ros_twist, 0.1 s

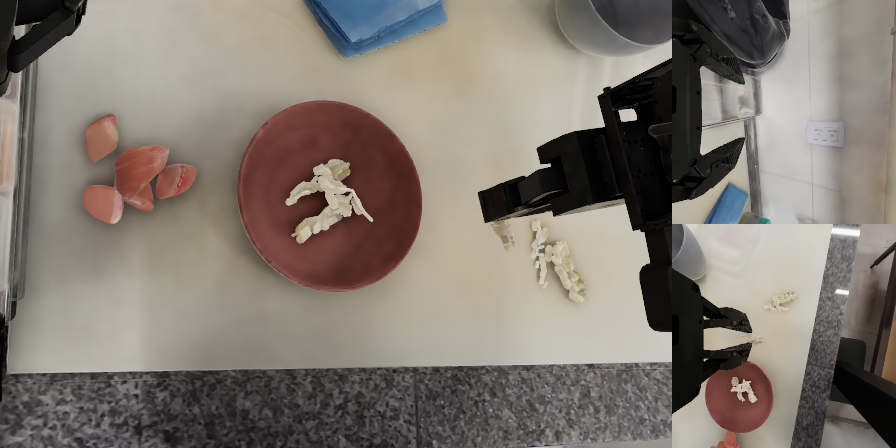R 277 -204 101, -1 -2 -100, -15 99 -2, 20. L 487 231 188, 95 -13 -28, -14 -99 -2, 95. Camera 147 193 716, 17 -35 -92, -6 -94 34

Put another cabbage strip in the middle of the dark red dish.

right_twist: {linear: {x: 0.036, y: 0.297, z: -0.004}, angular: {x: 0.06, y: 0.02, z: 0.74}}
right_gripper: {position: 0.000}
left_twist: {linear: {x: 0.000, y: 0.000, z: 0.000}, angular: {x: 0.00, y: 0.00, z: 0.00}}
left_gripper: {position: 0.095}
